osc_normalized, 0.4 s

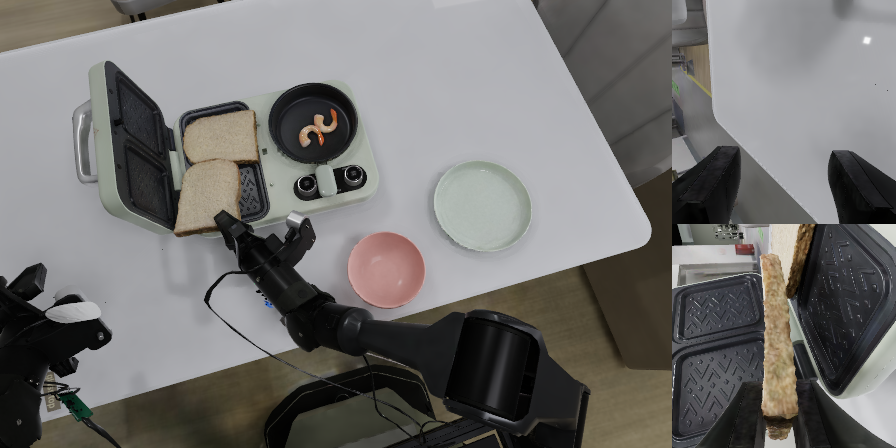R 390 105 119, 86 47 -22, -22 -7 -97, 12. L 326 338 196, 77 11 -63, -63 -6 -77, 48. Camera 146 -15 763, 30 -7 -95, -25 -97 -1

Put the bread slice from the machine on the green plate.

[0.003, 0.001, -0.005, -0.004, -0.003, -0.004, 0.74, 0.000, 0.000, 0.000, 0.000, 0.000, 0.000, -0.18]
